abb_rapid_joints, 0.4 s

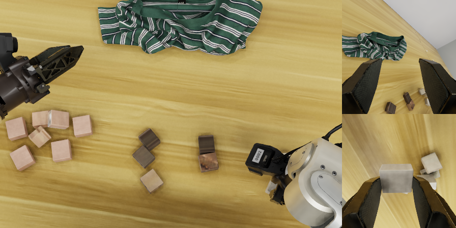R joints -34 -49 51 -16 -9 70 66, 238 -169 81, 1 6 -100, 95 -32 -1, 33. L joints -15 26 23 12 -44 56 -36, 368 175 183, 78 -60 -19, -30 -62 73, 45. Camera 93 -19 774, 32 5 -95, 16 -99 0
T_ROB_R: MoveAbsJ [-33.6,-48.8,51.2,-15.8,-9.2,69.9,66.3], vmax, fine, tool0;
T_ROB_R: g_MoveTo 33.1;
T_ROB_L: MoveAbsJ [-15.4,25.7,23.3,12.1,-44.4,55.8,-36.2], vmax, fine, tool0;
T_ROB_L: g_MoveTo 45.3;

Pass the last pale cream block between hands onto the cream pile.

T_ROB_R: MoveAbsJ [-36.5,-48.4,54.4,-12.8,-10.3,71.4,67.6], vmax, fine, tool0;
T_ROB_R: g_MoveTo 0.0;
T_ROB_L: MoveAbsJ [-16.0,26.0,23.4,12.9,-43.2,53.6,-35.8], vmax, fine, tool0;
T_ROB_L: g_MoveTo 45.5;
